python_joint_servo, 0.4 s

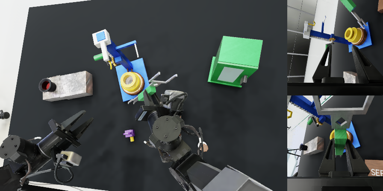R joints 45 93 -44 -52 -22 33, 403 -74 171, 84 40 -37, 7 -75 -66, 18. L joints -39 79 -20 -66 -4 85, 326 108 195, 71 -67 -24, -42 -13 -90, 36. Camera 302 -190 703, 17 24 -96, 5 -97 -23
right.servo_j([0.788, 1.626, -0.761, -0.905, -0.385, 0.582])
right.gripper.move(0.018)
left.servo_j([-0.687, 1.383, -0.346, -1.154, -0.062, 1.478])
left.gripper.move(0.036)

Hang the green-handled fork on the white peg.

right.servo_j([0.730, 1.743, -0.882, -0.961, -0.401, 0.162])
right.gripper.move(0.000)
left.servo_j([-0.687, 1.383, -0.345, -1.155, -0.062, 1.478])
left.gripper.move(0.037)
